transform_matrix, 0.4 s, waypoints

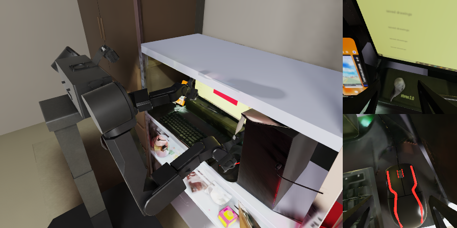R 458 -324 51, 61 -10 -78, -23 -97 -5, 81. L 646 133 138, 82 17 -55, 21 -98 1, 56. Camera -132 -692 751, 49 67 -56, 81 -59 0
right matrix: 0.758 -0.226 0.612 0.458 -0.209 -0.973 -0.101 -0.324 0.619 -0.051 -0.784 0.051; gripper: 0.081
left matrix: 0.533 0.205 0.821 0.646 0.117 -0.979 0.168 0.133 0.838 0.006 -0.546 0.138; gripper: 0.056

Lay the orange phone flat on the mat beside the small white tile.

right matrix: 0.741 -0.219 0.635 0.417 -0.189 -0.975 -0.115 -0.328 0.644 -0.035 -0.764 0.096; gripper: 0.083
left matrix: 0.276 0.215 0.937 0.610 0.029 -0.976 0.215 0.218 0.961 -0.032 -0.276 0.139; gripper: 0.089
